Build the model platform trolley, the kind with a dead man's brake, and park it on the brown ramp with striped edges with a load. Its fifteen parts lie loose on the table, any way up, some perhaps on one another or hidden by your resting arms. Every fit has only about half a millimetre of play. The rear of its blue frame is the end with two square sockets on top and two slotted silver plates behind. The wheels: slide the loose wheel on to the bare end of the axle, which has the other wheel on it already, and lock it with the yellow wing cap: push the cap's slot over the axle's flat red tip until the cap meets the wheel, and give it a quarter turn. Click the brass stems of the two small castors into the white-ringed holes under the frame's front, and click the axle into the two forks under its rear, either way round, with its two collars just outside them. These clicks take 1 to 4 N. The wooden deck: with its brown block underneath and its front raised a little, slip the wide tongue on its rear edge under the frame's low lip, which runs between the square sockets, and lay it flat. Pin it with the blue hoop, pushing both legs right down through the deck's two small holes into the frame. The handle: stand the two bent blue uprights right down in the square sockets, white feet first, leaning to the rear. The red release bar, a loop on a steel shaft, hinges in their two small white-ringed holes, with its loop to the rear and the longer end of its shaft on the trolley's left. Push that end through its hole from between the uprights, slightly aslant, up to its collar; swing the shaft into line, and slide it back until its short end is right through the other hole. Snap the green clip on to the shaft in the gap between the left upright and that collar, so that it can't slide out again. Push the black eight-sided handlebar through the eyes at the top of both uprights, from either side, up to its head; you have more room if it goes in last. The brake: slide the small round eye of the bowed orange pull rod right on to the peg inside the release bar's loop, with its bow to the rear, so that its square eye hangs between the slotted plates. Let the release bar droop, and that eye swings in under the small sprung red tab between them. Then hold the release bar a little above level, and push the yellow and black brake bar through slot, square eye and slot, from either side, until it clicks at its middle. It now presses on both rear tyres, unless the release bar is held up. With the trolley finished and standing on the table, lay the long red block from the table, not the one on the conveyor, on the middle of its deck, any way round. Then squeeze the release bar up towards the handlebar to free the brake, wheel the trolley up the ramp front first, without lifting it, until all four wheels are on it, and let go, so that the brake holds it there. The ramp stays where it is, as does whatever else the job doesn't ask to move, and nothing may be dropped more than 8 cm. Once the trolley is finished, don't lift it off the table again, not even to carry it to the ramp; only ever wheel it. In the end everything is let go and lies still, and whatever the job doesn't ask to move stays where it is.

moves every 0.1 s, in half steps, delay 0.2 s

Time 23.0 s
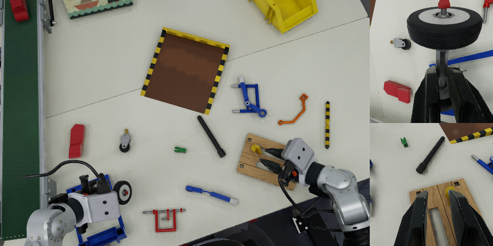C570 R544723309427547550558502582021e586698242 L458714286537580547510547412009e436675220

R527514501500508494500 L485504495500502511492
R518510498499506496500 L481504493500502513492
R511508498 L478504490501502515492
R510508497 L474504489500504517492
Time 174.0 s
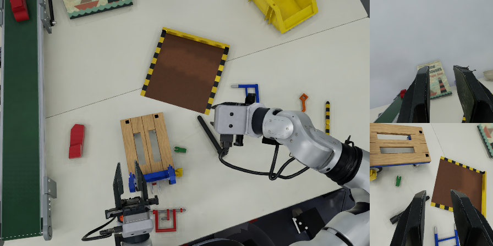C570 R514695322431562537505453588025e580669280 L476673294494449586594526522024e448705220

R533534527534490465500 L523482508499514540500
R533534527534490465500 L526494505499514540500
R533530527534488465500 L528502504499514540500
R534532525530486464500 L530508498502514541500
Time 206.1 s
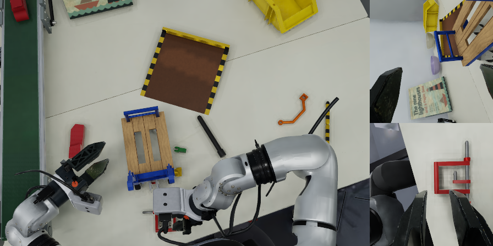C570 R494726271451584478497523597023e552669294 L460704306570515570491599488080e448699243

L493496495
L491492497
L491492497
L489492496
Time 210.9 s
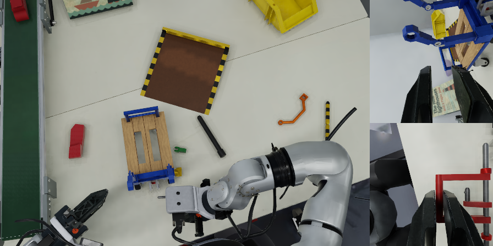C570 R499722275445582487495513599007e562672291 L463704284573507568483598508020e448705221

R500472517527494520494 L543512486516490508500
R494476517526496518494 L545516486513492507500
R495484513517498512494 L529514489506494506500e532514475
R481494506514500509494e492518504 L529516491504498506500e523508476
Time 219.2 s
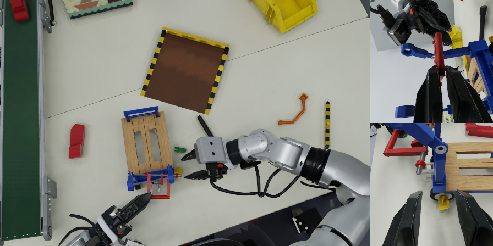C570 R498715298414550486484500599033e576678283 L483708286578492562492597523007e455711216

R499492504
R499494504e501508498
R499496502e501508498
hold
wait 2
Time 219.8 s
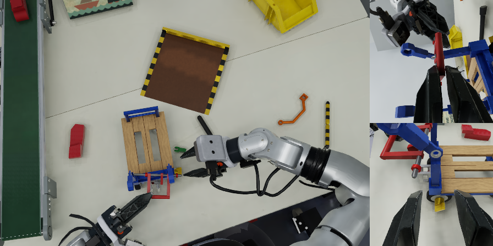C570 R498714299414549487484498599033e576679283 L483708286578492562492597523007e454710216

hold
hold
hold
hold
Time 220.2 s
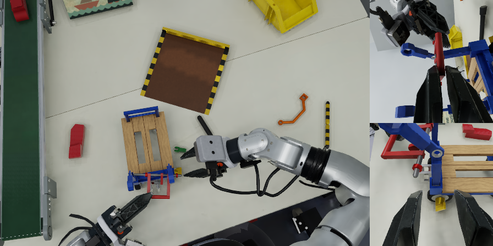C570 R498714299414549487484499599033e576679283 L483708286578492562492597523007e454710216

R486514497
R474526495 L502498501498498499494
R472532496498500499500 L501498503
R483526500
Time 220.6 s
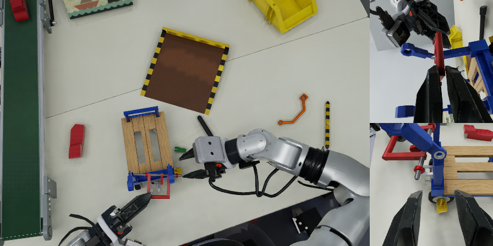C570 R496715298414548485483499598033e574680283 L483708286578492562492597523007e454710216

R485520501
R487516502
R485516499
R489512500
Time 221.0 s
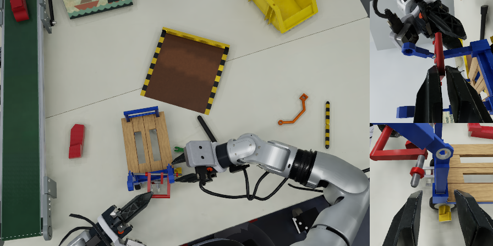C570 R492720297414549485483501599033e571684284 L483708286578492563492597522007e455710216

R489510500
R489512500
R487512500
R491508501
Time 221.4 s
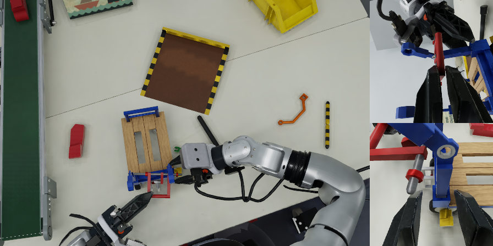C570 R491722297414549485483501599033e570685284 L483708286578493563492597522007e455711216

R495504502
hold
R497500501502498501467
R498500499502498501467
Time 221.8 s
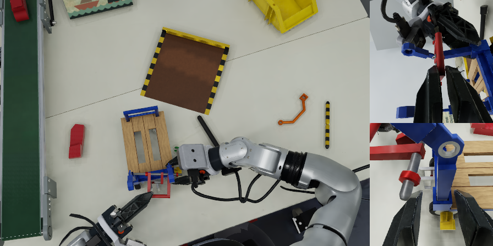C570 R490723297414549485483500599033e569686285 L483708286578492563492597522007e455711216

R498500499500500500481
R496500499500500500483
R498500499500500500483
R499500497500500500483
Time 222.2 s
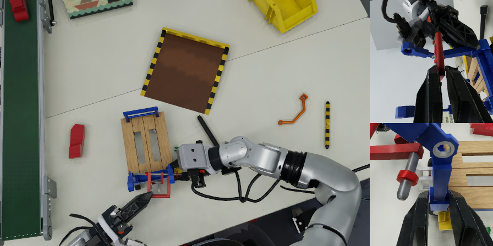C570 R490723297414549486483500599018e569686285 L483708286578492563492597522007e455711216

hold
hold
hold
hold
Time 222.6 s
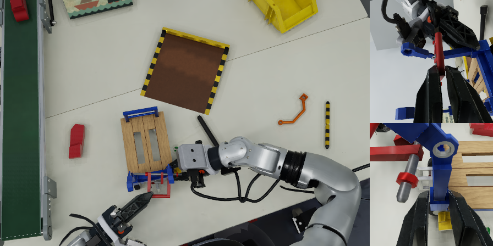C570 R489723297414549486483499599018e569686285 L483708286578492563492597522007e455711216

L498502499
L496502499
L496502499
hold
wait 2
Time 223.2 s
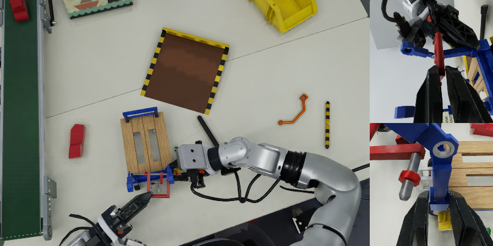C570 R489723297414549486483499599018e569686285 L483708286577492563493597522007e455711216

L499500497499498504494
hold
L494496498
L487496500
L483498500
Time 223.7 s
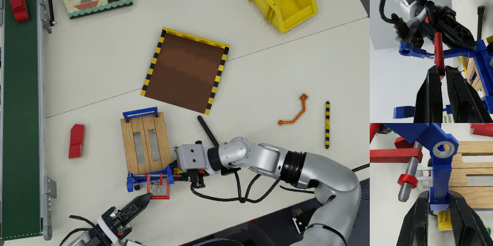C570 R489723297414549486483499599018e569686285 L483709285577494563491597521007e454710216

L483500500
L485500501
L485500499
L485500499
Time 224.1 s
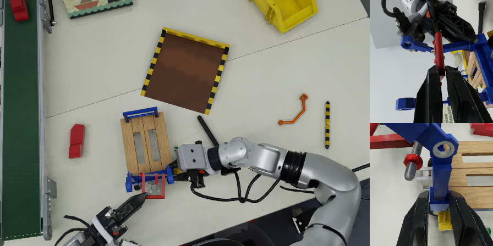C570 R489723297414549486483499599018e569686285 L480708285577493563491597521007e453709216

L483500500
L483500500e483484500
L483500500e484484498
L491500501501496498494
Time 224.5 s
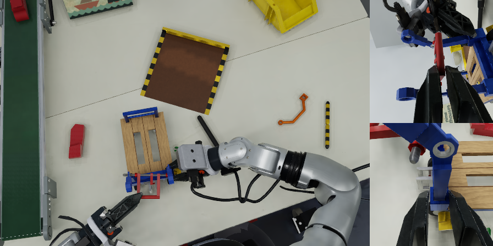C570 R489723297414549486483500599018e569686285 L477708285577493563491597521007e452708216

L499500502502492494494
L501500503502486494494
L503500503501484496494
L503498503501484496494
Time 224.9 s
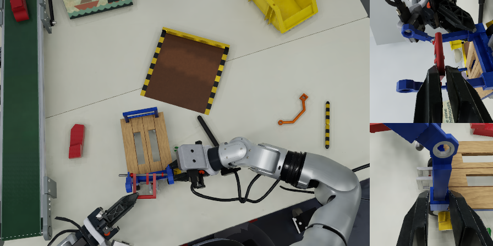C570 R489723297414549486483500599018e569686285 L476708285575491565493597522007e451708215

L502498505499484496494
L503500503499484496494
L503498503501484496494
L501500503501490498494
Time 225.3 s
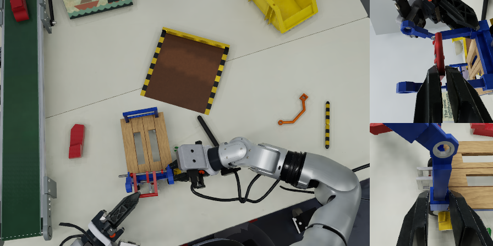C570 R489723297414549486483500599018e569686285 L477707286567488573494597522007e455710211

hold
hold
hold
L502500501
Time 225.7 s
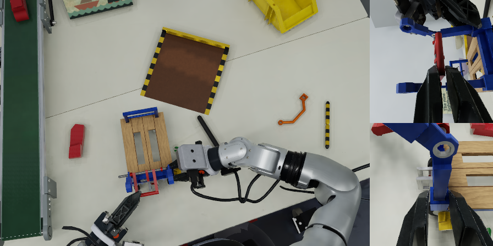C570 R489723297414549486483500599018e569686285 L477707286564487575494597522007e457711210

L504498499
L508498501
L510498501
L514500503
L516500502
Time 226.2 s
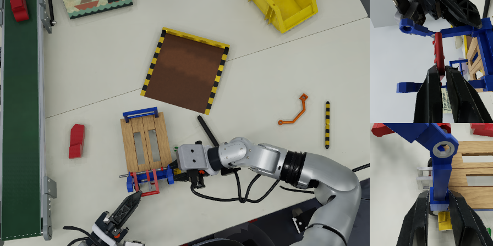C570 R489723297414549486483500599018e569686285 L478707286564488576493597522007e458711210

L516500502
L516500502
L513500500495502496494
L511498500491502495494
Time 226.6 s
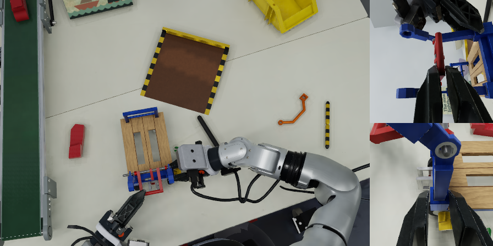C570 R489723297414549486483500599018e569686285 L480707287564487576494597522007e459712210

L507496498487500495494
L505494498484502497494
L503494497482502496494
L503494497480502495494
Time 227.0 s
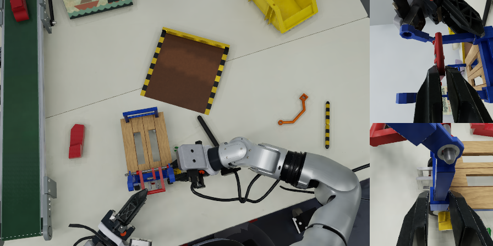C570 R489723297414549486483500599018e569686285 L480707287563491577495599515007e459711209

L503492497481502493494
L503492497482502496494
L503496499489500496494
L503498499495500496494
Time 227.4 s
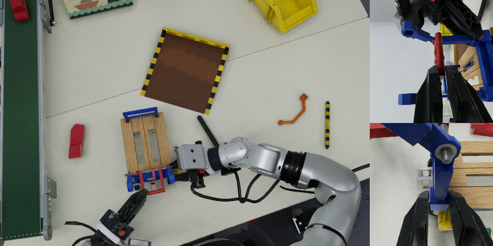C570 R489723297414549486483500599018e569686285 L480706286564499577497600504007e456710208

hold
hold
hold
hold
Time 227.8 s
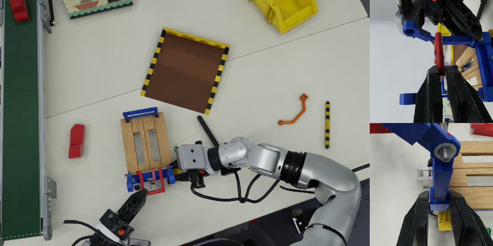C570 R489723297414549486483500599018e569686285 L481705286563500577498600502007e456709208

R500500500500500500514
R500502500500498500507
hold
hold
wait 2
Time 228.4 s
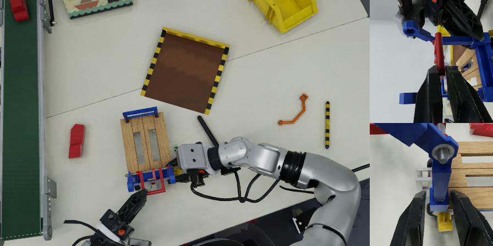C570 R489723297414549486483500599025e569686285 L481705286563500577499600502007e456709208

R516492502
R530484504
R540476506
R537470505
R546478514506492494500
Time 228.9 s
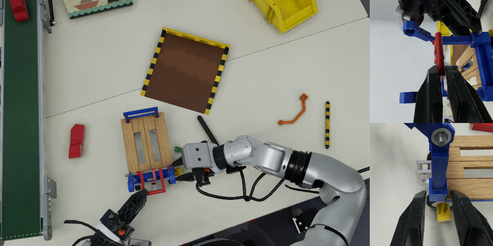C570 R495722298415551486484500599025e572684284 L481706286563500577499600501007e456709208

R559490525513486481500
R543496524512490483500
R546500527514490479500
R557504531516486474500
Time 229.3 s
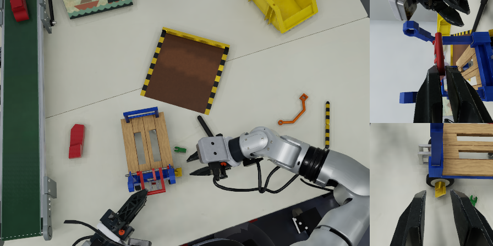C570 R504720302420558484478496598025e575679283 L481706286563500577499600501007e456709208

R547502529516490480500
R549504528516490478500
R558504533518488474500
R549502530514490479500
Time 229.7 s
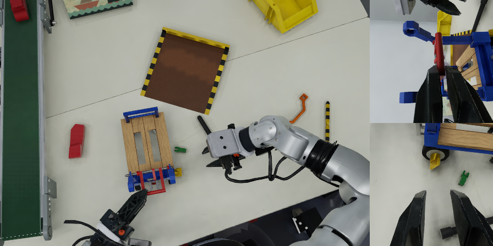C570 R512722305430569483470493595025e576675283 L481706286563500577499600501007e456709208

R551504531514490478500
R562504535518488473500
R549500530516490480500
R552502531516490478500
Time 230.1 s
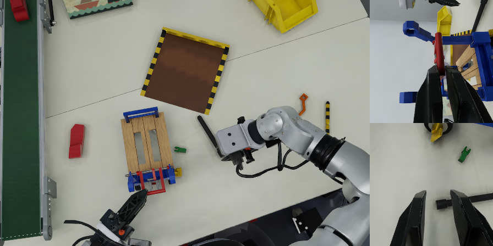C570 R521723310441579485463490593025e577673283 L481706286563500577499600501007e456709208

R561504537518488474500
R551502531514492478500
R554502532515490476500
R564502535518488473500
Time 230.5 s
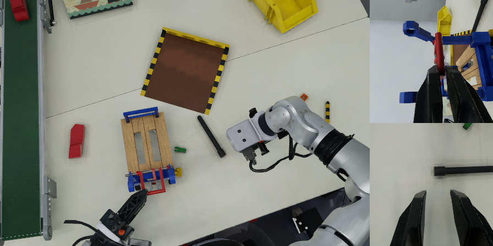C570 R532724316456589490455488588025e577671283 L481706286563500577499600501007e456709208

R551500531516490480500
R554500532514490478500
R561502537518488473500
R551500531516490478500
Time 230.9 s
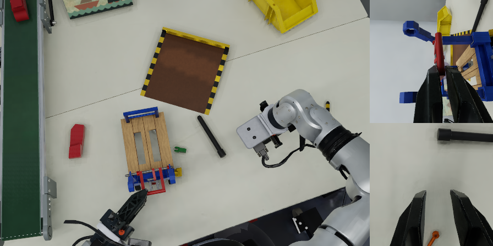C570 R541725320469595493447488584025e577670283 L481706286563500577499600501007e456709208

R553502530514490478500
R564500535518488473500
R552500531514492478500
R549500528514490479500
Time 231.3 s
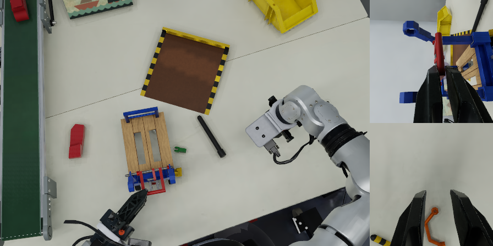C570 R551726326484599501439489579025e576669283 L481706286563500577499600501007e456709208

R549500528514492479500
R551500529514490478500
R533498520509494486500
R527498518508494488500
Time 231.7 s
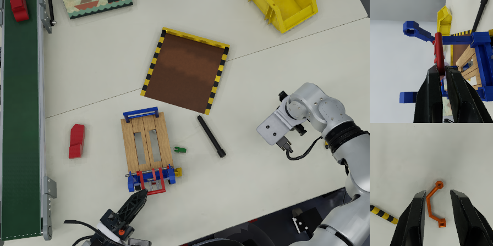C570 R558726330495600507434491575025e576669284 L481706286563500577499600501007e456709208

R526498518508496490500
R526498518508496488500
R522498514508496490500
R521498514507496492500
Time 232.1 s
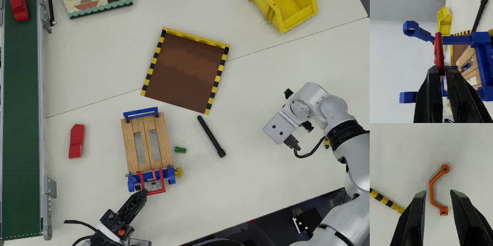C570 R564727333503599512430494572025e576669284 L481706286563500577499600501007e456709208

R519496513506498494500
R519496513506498494500
R517496512505498493500
R514496509504498495500
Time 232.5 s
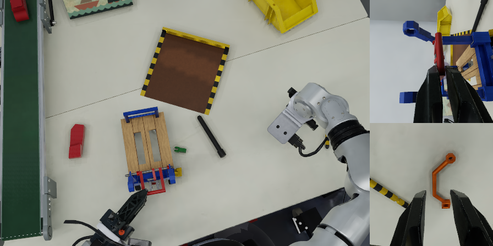C570 R566727334507599515429495570025e575669284 L481706286563500577499600501007e456709208

R508496507
R505496504
R507496505
R505494504
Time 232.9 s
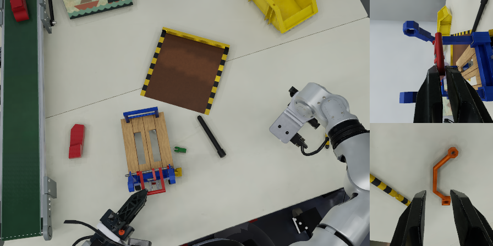C570 R568727335509598516427495568025e575669284 L481706286563500577499600501007e456709208

R506496502
R501496503
R501496503
hold
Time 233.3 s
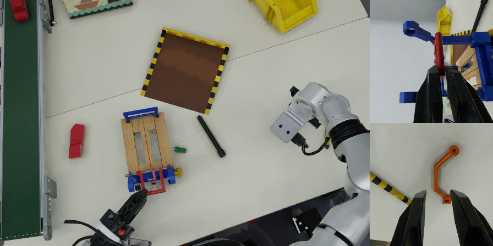C570 R568727335509598517427495568025e575669284 L481706286563500577499600501007e456709208

hold
hold
R503526503498500499500
R508554507496500499500
R511558506
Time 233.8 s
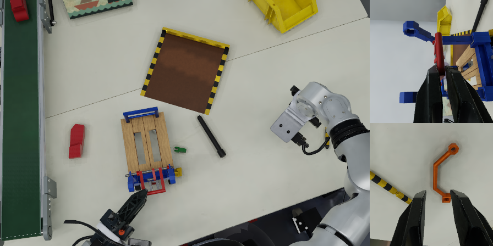C570 R568727336509598517427495569025e575670284 L481706286563500577499600501007e456709208

R514548503
R512536502
R508534501
R509522499
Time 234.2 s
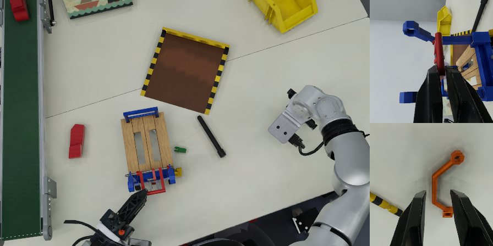C570 R568736337509598516427495569025e571674287 L481706286563500577499600501007e456709208

R508512496
R506506496496500499475
R504506495496500499475
R504504495498500499489
